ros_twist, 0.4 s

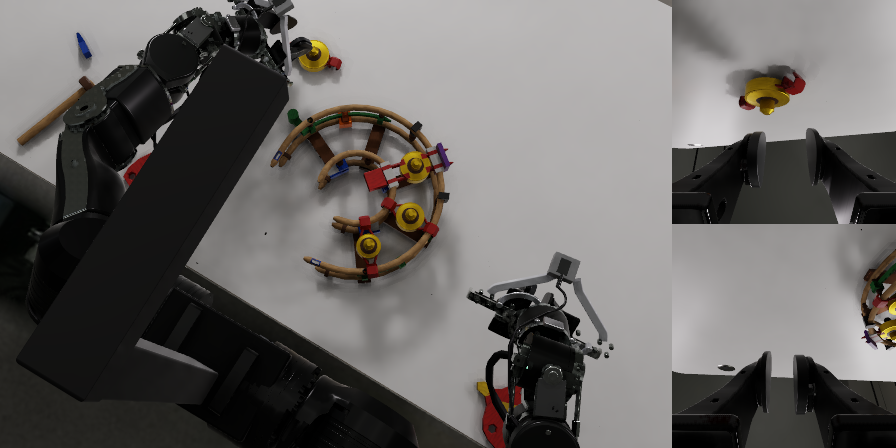R 274 -259 199, 57 5 -82, -11 99 -1, 19. L 463 229 66, 67 -37 -65, 48 88 0, 37. Camera 38 -107 1193, 18 11 -98, 53 -85 0

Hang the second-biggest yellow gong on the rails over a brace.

right_twist: {linear: {x: 0.005, y: -0.021, z: 0.000}, angular: {x: 0.00, y: 0.00, z: 0.00}}
right_gripper: {position: 0.018}
left_twist: {linear: {x: -0.001, y: 0.001, z: -0.001}, angular: {x: 0.00, y: 0.00, z: 0.00}}
left_gripper: {position: 0.037}
